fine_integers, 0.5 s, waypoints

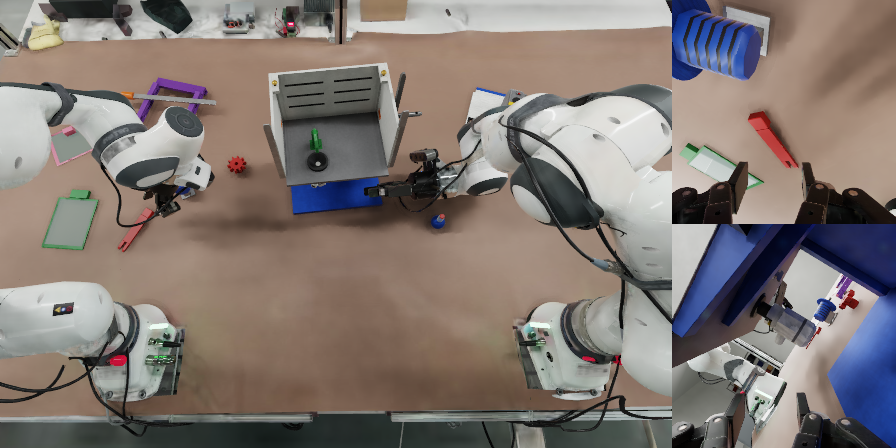R 347 -64 102, -17 98 6, 52 15 -84, 44. L 308 498 114, -15 56 -81, -77 -58 -26, 46. Camera -51 23 935, 35 0 -94, 0 -100 -1
34734,-6441,10232,-14117,-5491,-3201,4432,30836,49835,11413,-23819,10745,5281,4583

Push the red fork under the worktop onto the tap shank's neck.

34734,-6433,10234,-14115,-5489,-3203,4441,34583,53724,9242,-27215,8712,5960,4518
